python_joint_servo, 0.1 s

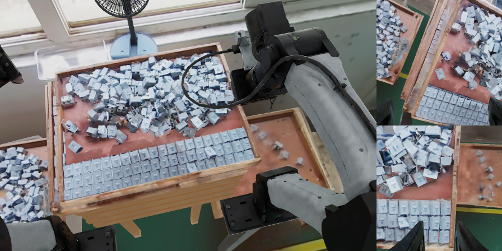R joints 2 60 56 -65 -1 1, 221 -220 179, 36 2 -93, 3 -100 -1, 30. L joints 10 78 90 -83 6 -16, 268 261 271, 33 -4 -94, 39 -90 18, 85. Camera -116 -6 737, 45 -11 -88, -22 -97 1
right.servo_j([0.034, 1.040, 0.976, -1.142, -0.013, 0.012])
right.gripper.move(0.030)
left.servo_j([0.177, 1.364, 1.565, -1.450, 0.099, -0.279])
left.gripper.move(0.085)

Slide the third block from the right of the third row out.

right.servo_j([0.133, 0.979, 0.810, -1.029, 0.029, 0.122])
right.gripper.move(0.012)
left.servo_j([0.170, 1.357, 1.519, -1.445, 0.116, -0.449])
left.gripper.move(0.084)
